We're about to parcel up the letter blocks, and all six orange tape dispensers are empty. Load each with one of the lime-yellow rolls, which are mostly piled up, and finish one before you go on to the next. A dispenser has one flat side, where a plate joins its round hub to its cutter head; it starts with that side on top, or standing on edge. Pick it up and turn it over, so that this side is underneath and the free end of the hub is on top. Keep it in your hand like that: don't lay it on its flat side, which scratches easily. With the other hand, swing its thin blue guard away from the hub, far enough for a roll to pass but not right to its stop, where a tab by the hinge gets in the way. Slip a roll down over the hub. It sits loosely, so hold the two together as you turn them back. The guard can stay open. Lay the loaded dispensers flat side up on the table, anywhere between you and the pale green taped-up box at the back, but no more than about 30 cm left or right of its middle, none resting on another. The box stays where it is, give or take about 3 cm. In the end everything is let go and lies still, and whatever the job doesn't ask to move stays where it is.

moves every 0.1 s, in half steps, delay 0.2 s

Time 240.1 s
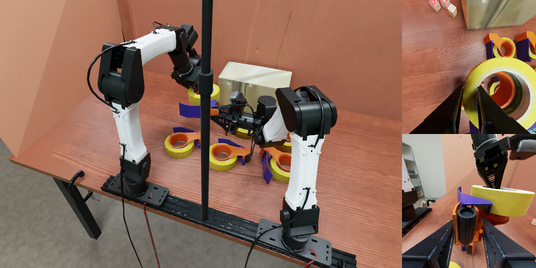C542 R510639432407503536535494593042 L493631459527592528585491449022

L502506499
L502506499
L502506499
L502506499
L502506499
L502506499
L502504499
L502504499
L502504499
L502504499497500499515
L502504499497500499515
L502504499498500501512
R500494500 L489502505
R500494500 L485500506502496506500
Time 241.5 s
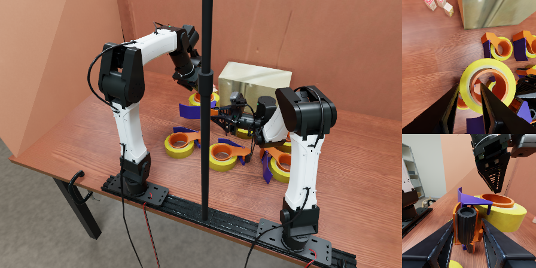C542 R510640432407503536535496593042 L495631458529592525584488447035

R500496500 L485500506502496504500
R500496500 L488498512502496506500
L494496516
R502496506498504501490 L495464515507500501500
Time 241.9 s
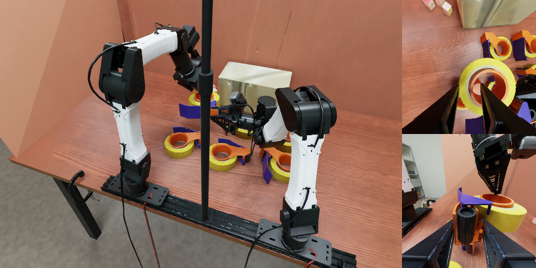C542 R510639432407503536535495593042 L495632458528593525584488447035

R503494512494506502490 L495428515514502498500
R514490540478520509490 L497410514528504495500
R524484568460530514490 L496416510534506494500
R537460599439544526490 L494410507555508486500
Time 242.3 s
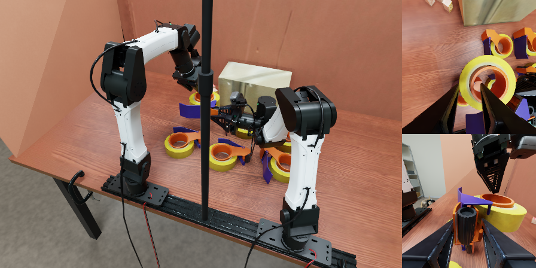C542 R510640433407503537537497593042 L494628458527593525584489447035

R550438618428552535490 L497400508572508476500
R553392612426556542490 L494402492582508472518
R549348597433554548490 L493408483583506470518
R535298563446548551490 L493428468582508472508
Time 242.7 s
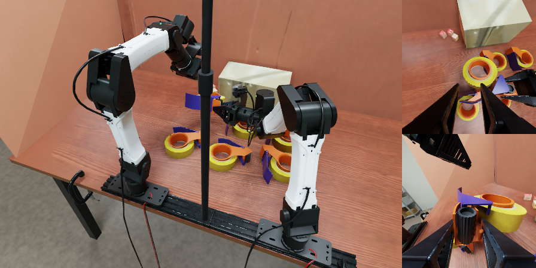C542 R516638450419516557557544569042 L495613461542568560582499443049

R522268536453542554490 L496442458581510475500
R506264500457538557490 L498468438580514479500
R494268474459534558490 L501484426579516482500
R472286444458528561490 L510504405575518488500
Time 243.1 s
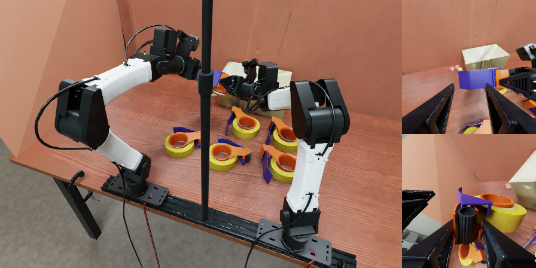C542 R520614456430520568559571540042 L495603456555527579580511441053

R459300424456522562490 L518516393572522491500
R456338416462514553490 L526508402560520492500
R456368416468508544490 L530498420549518493500
R468410440482504529490 L527490456531510496500
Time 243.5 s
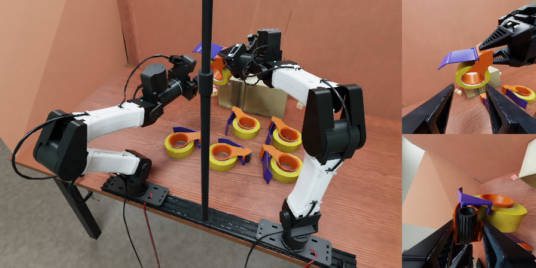C542 R512587445432522570540591510042 L500603437567483572573528438053

R482440462491504519490 L522492484517504499500
R496456480496504512490 L511496500507500501500
R503460486499504509490 L503496501504498500500
R501454487506504508490 L497490499506498500500
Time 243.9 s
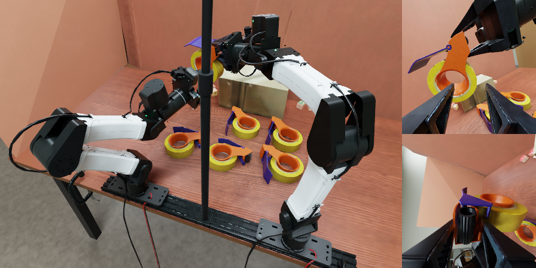C542 R508583440431523568533594502041 L504603434570476567571532437053

R500452485508502508490 L497486497507498497500
R500452485507502506490 L497488497506498500500
R499452483507500506490 L497492497
R500456485507500506490 L497492497
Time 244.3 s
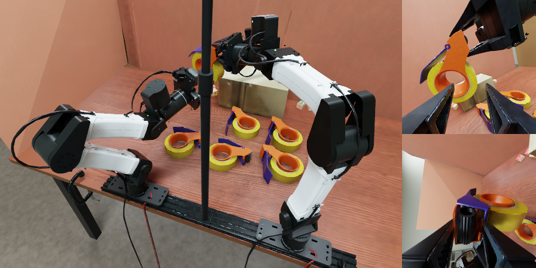C542 R509583440432523569532595500041 L504603434570476567571533437053

R499468487506500504490 L497492499
R500486494 L497494499
hold
R500506504
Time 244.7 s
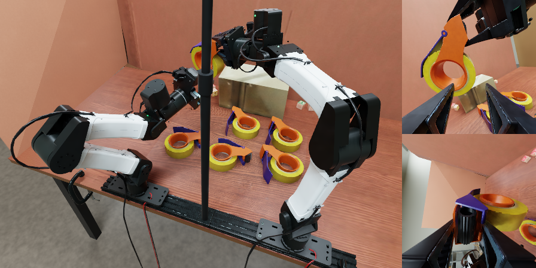C542 R508577438431519570530595504041 L504602434570475567571534439053

R500506504
R500506504
R500506504
R499506503
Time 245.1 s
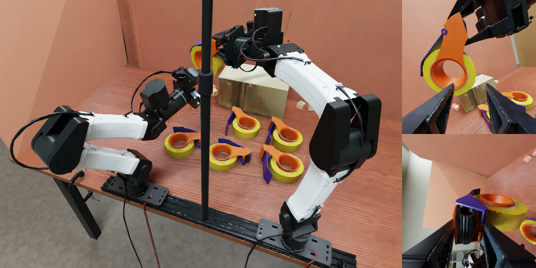C542 R509577438431519570530595504041 L504602434570475567571534439053

R499506503
R499506503
R499506503
R499506503
R499506503 L503482507502498495500
R499506503 L505466513502498490500
R499506503 L520456526502496490500
R499506503 L531448539502498490500
R499506503 L541456546501498491500
R499506503 L543470547500500494500
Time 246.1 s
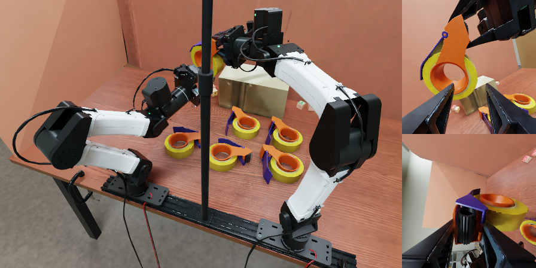C542 R509577438431519570530595504041 L506598437569473568572533440053

R499506503 L534478534
R499506503 L523482525501500497500
R499506503 L512482512501500497460
R499504503 L508478508502500495460
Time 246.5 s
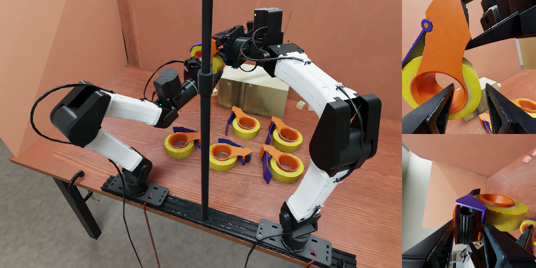C542 R509577438431519570530595503041 L512598443568475568573533439042

L504490505501500497469
L503498503499500498472
L503496503499500498472
L503496503499500498472
